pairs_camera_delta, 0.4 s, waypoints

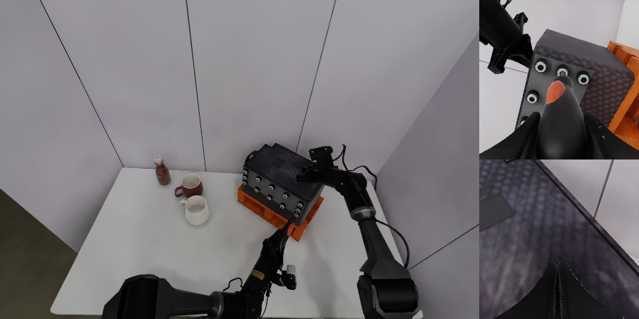R 231 36 842, -28 -11 95, 94 -22 25, 0. L 126 237 731, 52 -60 61, 21 78 59, 32. Camera 901, 3 -68 -74

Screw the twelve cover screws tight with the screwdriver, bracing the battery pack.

R: position x=+0 y=+6 z=+5 rotation rx=-1.5 ry=+0.0 rz=-0.6 | L: position x=-14 y=+14 z=-11 rotation rx=-1.1 ry=+1.4 rz=-1.5 grip=-32
